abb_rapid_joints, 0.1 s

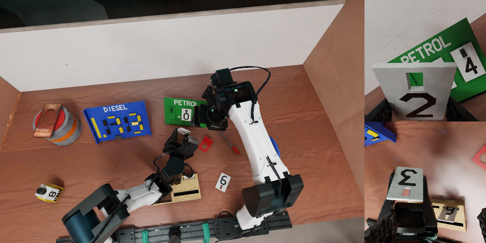R joints 8 102 106 -83 -23 17, 344 -137 242, 11 40 -91, -10 -90 -42, 71. L joints -57 105 43 54 -40 24, 351 -61 168, 96 -26 -11, -28 -83 -49, 43. Camera 49 -50 878, 45 -3 -89, -10 -99 -2
T_ROB_R: MoveAbsJ [8.3,101.8,105.6,-83.4,-23.2,17.3], vmax, fine, tool0;
T_ROB_R: g_MoveTo 70.9;
T_ROB_L: MoveAbsJ [-56.9,104.8,43.3,53.9,-40.3,24.0], vmax, fine, tool0;
T_ROB_L: g_MoveTo 43.5;

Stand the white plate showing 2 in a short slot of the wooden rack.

T_ROB_R: MoveAbsJ [10.2,104.1,109.1,-85.0,-27.1,25.1], vmax, fine, tool0;
T_ROB_R: g_MoveTo 71.3;
T_ROB_L: MoveAbsJ [-57.1,103.4,41.5,54.4,-41.4,24.5], vmax, fine, tool0;
T_ROB_L: g_MoveTo 32.7;
